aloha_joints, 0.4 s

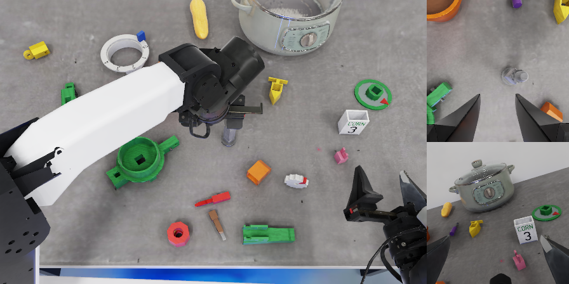R joints 1 0 6 -12 -5 20, 236 -281 164, 98 9 -15, 4 -94 -34, 88. L joints -47 114 105 -59 -14 -42, 355 -2 137, 38 -7 -92, -4 -100 6, 34. Camera 4 -1 706, 46 0 -89, 3 -100 2
[-0.818, 1.991, 1.827, -1.038, -0.249, -0.725, 0.39, 0.010, 0.005, 0.107, -0.201, -0.085, 0.344, 1.00]

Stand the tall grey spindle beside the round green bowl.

[-0.824, 2.186, 2.133, -1.249, -0.215, -0.745, 0.39, 0.010, 0.005, 0.107, -0.201, -0.085, 0.344, 1.00]
